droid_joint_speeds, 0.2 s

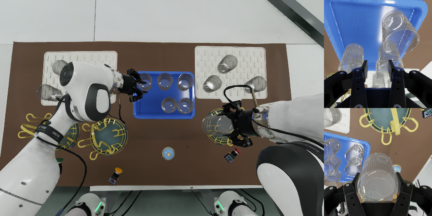R joints -4 -17 15 -117 19 101 86, 452 -229 298, -3 23 -97, -98 -21 -2, 69. L joints -19 17 -8 -102 -35 134 -95, 625 68 155, 9 -54 -84, 99 9 5, 41. Camera 449 -1 856, 12 -2 -99, -1 -100 2

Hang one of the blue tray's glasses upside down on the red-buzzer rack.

[-0.02, 0.12, 0.11, 0.17, -0.24, -0.26, 0.35, 0.67, -0.04, 0.01, 0.03, 0.01, 0.10, 0.00, -0.08, 0.54]
